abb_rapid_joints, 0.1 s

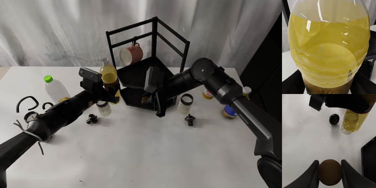R joints 28 100 -93 43 66 -73, 329 12 263, 6 71 -70, 100 -7 2, 30. L joints -13 82 -48 59 -18 -54, 412 150 254, 83 -44 -35, -47 -89 0, 57. Camera 2 1 717, 62 5 -79, 5 -100 -3
T_ROB_R: MoveAbsJ [27.8,100.5,-93.0,43.4,66.1,-72.9], vmax, fine, tool0;
T_ROB_R: g_MoveTo 29.9;
T_ROB_L: MoveAbsJ [-13.2,82.1,-48.4,59.3,-18.4,-54.0], vmax, fine, tool0;
T_ROB_L: g_MoveTo 57.5;

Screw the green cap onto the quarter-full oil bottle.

T_ROB_R: g_MoveTo 27.8;
T_ROB_L: MoveAbsJ [-10.6,82.3,-45.7,66.9,-34.3,-54.2], vmax, fine, tool0;
T_ROB_L: g_MoveTo 17.2;
